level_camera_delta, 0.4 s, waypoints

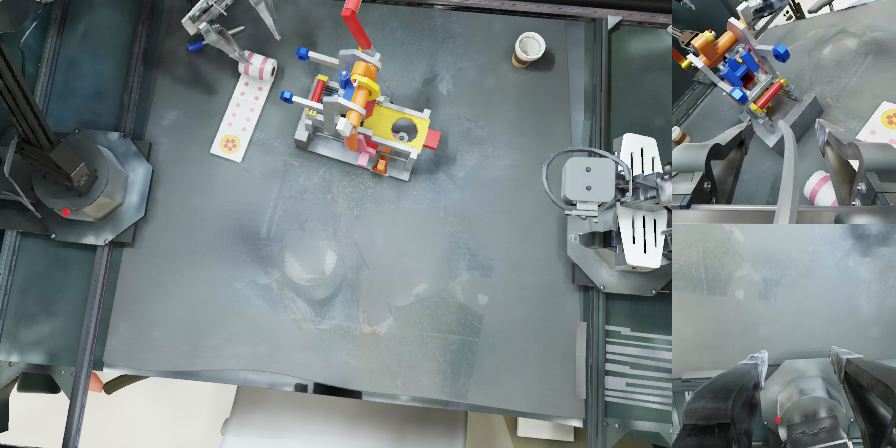R 320 667 136, -29 96 2, 10 1 100, 48. L -116 775 436, 62 41 -67, -77 47 -43, 56. Camera 919, 1 98 19, 100 -1 0

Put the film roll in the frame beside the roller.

R493516496500499490501 L499503506528524488501
